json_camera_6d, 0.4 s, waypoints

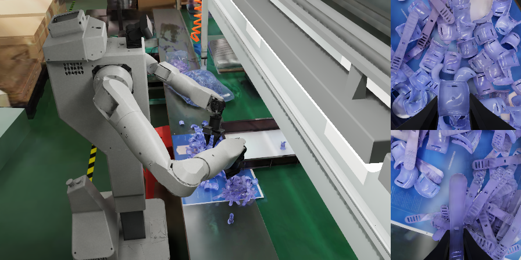R 158 220 1819, -12 68 72, 89 -25 39, 14. L 80 77 2002, -17 96 24, -90 -25 35, 31. Camera 1304, 0 -83 -56
{"right": {"position": [0.158, 0.220, 1.819], "rotation": [-0.444, -0.689, 0.573, 0.887, -0.249, 0.388], "gripper": 0.014}, "left": {"position": [0.080, 0.077, 2.002], "rotation": [-0.395, 0.160, -0.905, -0.903, -0.247, 0.351], "gripper": 0.031}}

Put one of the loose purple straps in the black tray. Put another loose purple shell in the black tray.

{"right": {"position": [0.255, 0.120, 1.920], "rotation": [-0.068, -0.759, 0.647, 0.997, -0.037, 0.061], "gripper": 0.000}, "left": {"position": [0.166, 0.022, 2.044], "rotation": [-0.205, 0.206, -0.957, -0.975, -0.128, 0.182], "gripper": 0.012}}
